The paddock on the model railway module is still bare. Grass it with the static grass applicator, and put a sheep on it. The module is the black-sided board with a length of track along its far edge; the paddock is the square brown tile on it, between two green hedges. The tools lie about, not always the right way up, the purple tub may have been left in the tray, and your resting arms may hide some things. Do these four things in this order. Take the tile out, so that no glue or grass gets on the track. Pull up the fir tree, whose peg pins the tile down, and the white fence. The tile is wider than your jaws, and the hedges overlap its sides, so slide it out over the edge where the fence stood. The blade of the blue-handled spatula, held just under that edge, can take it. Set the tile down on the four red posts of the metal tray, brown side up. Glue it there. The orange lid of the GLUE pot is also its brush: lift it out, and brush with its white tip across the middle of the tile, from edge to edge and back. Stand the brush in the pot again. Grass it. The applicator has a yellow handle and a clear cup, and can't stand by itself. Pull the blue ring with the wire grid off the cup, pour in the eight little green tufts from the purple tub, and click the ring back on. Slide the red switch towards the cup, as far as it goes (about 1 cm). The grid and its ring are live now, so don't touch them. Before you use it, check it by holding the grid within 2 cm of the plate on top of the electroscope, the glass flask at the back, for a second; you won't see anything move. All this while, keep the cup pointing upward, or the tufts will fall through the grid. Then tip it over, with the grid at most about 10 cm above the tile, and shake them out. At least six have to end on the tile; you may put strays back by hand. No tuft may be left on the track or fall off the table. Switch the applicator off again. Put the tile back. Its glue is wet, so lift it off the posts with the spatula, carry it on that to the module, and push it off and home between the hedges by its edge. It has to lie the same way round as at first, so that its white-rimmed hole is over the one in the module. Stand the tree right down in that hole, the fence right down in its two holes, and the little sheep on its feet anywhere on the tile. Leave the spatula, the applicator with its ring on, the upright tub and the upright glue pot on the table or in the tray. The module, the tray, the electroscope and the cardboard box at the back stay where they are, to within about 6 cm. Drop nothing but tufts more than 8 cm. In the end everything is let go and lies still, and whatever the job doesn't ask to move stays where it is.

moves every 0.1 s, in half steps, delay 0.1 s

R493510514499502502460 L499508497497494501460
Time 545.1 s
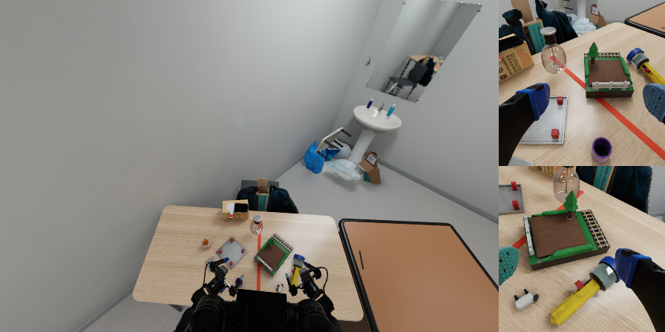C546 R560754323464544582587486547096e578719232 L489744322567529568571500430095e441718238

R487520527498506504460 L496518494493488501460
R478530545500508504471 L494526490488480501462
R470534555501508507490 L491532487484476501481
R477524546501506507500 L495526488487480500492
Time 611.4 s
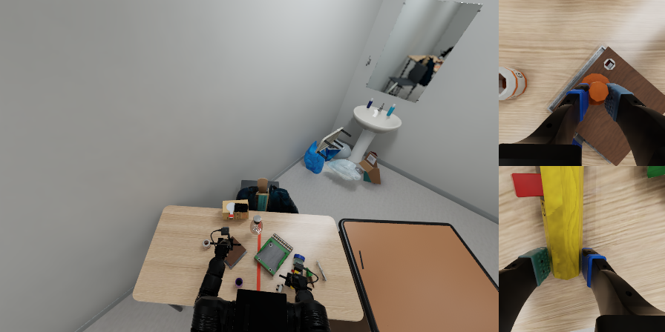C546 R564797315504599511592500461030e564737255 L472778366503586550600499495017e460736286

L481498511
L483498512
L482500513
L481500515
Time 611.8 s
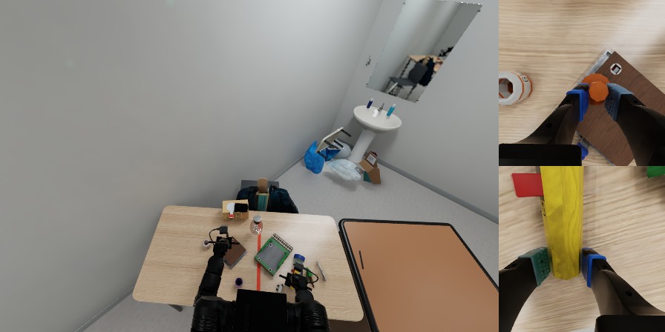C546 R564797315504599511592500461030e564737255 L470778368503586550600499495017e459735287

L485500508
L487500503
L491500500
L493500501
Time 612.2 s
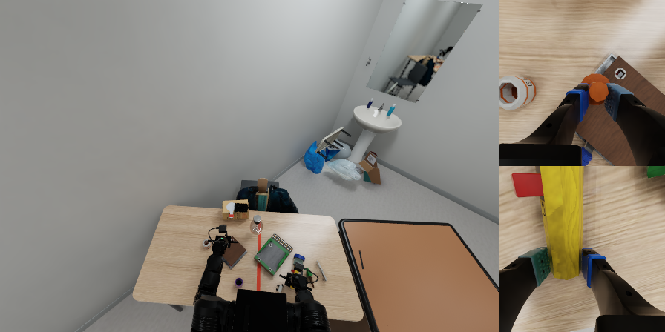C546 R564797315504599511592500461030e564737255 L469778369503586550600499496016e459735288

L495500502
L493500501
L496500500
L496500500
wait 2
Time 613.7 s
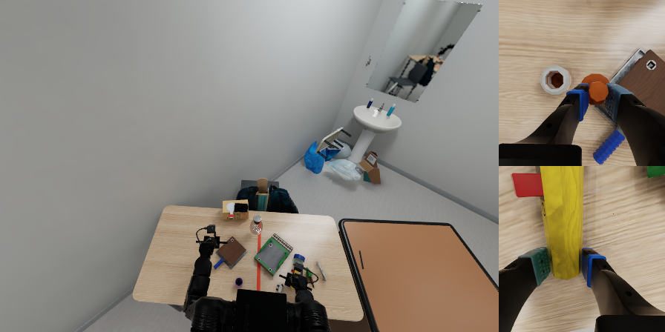C546 R564797315504599511592500461030e564737255 L452772364502586550600500497017e449733283

L453502483
L462502487
L469502487
L482502491
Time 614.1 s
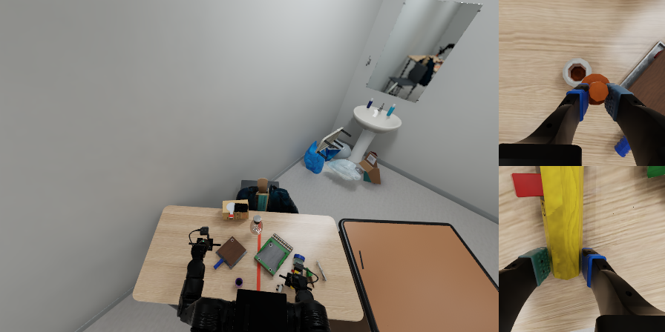C546 R564797315504599511592500461030e564737255 L445771362502586551600500497017e445732280

L486502493
L489502495
L485502495
L485502495
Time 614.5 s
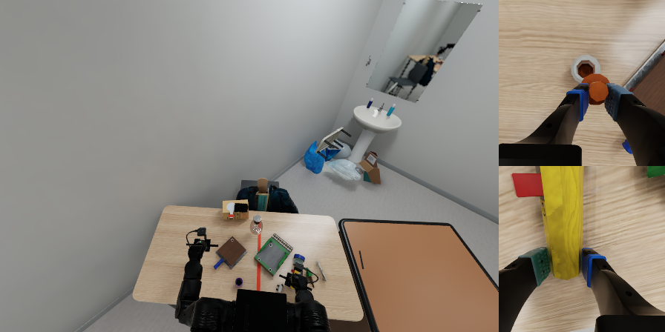C546 R564797315504599511592500461030e564737255 L442771361501586551600500497017e444731279

L485500495
L483500494
L489502495
L496502496
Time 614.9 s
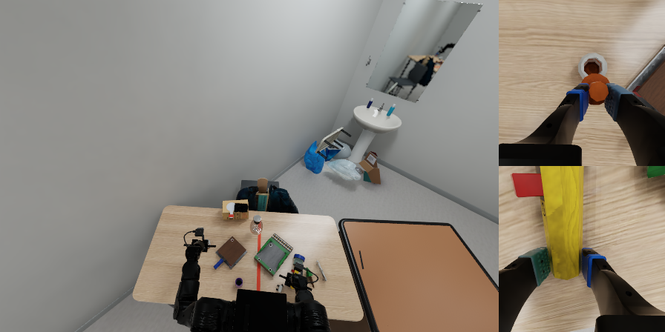C546 R564797315504599511592500461030e564737255 L440771360501586551600500497017e443731279

hold
hold
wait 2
L504500511
L509500522
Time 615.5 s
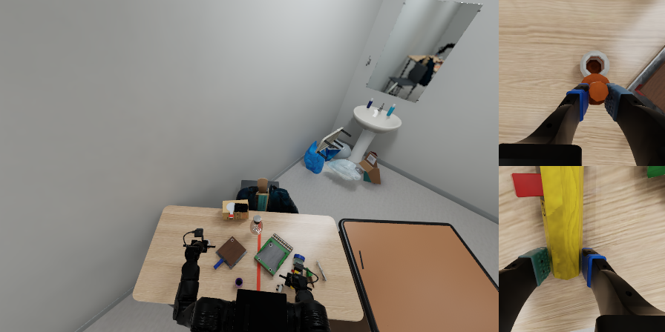C546 R564797315504599511592500461030e564737255 L439772360501587550600500497017e443730279

L510500534
L511502541
L508510538
L508518533
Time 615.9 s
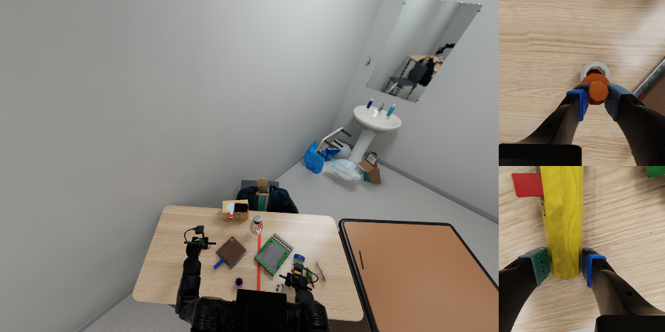C546 R564797315504599511592500461030e564737255 L439773366501587550600501497017e445730284

L508526520
L511528510
L509522504
L508520502
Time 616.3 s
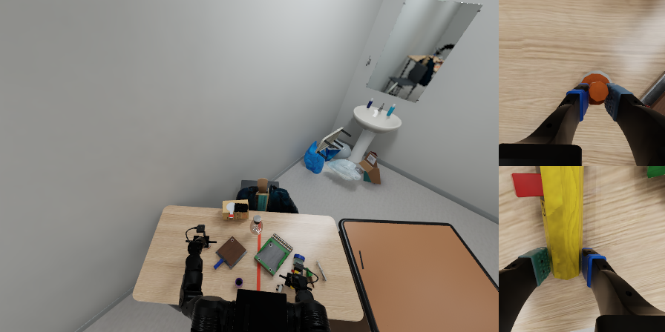C546 R564797315504599511592500461030e564737255 L439778368501586550600500498017e446730287

L507516504
L507518504
L509512504
L507510504
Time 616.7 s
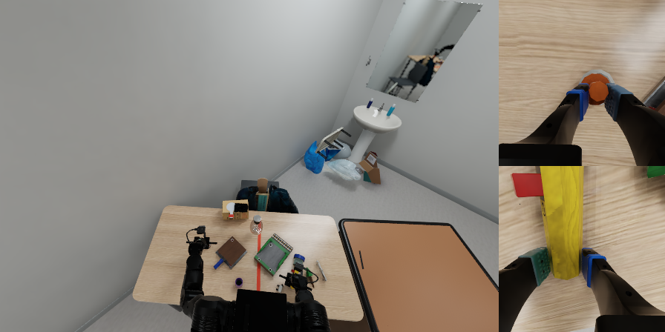C546 R564797315504599511592500461030e564737255 L439781368501587550600500498017e447730288

L507512504
L507512504
L508510502
L510508498
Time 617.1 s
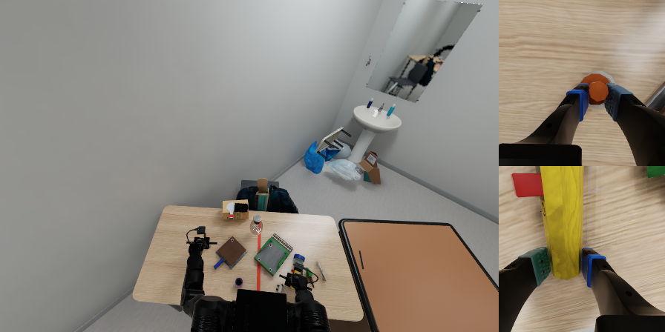C546 R564797315504599511592500461030e564737255 L439782369501586552600500498017e448730289

L508508497
L509506500
L510506498
L510506498
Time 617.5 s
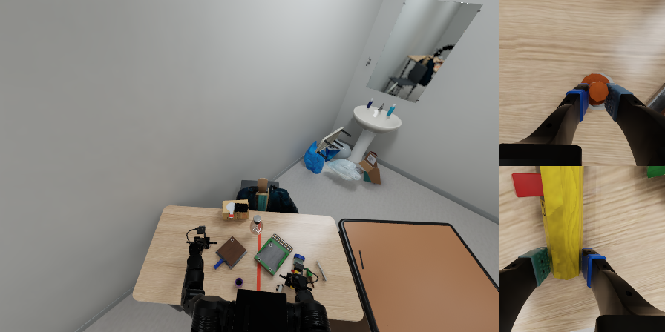C546 R564797315504599511592500461030e564737255 L439782369501586552600500498017e448730289

L510506498
L508504497
L506504496
L506504496
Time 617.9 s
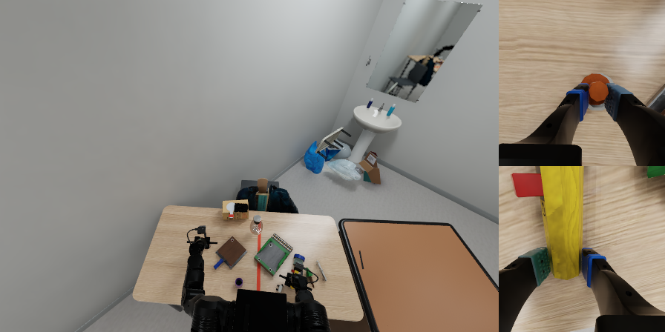C546 R564797315504599511592500461030e564737255 L440782369500585552600501497017e448730289

L504504497
L502504496
L502504496
L498500495
L492498494496498498490
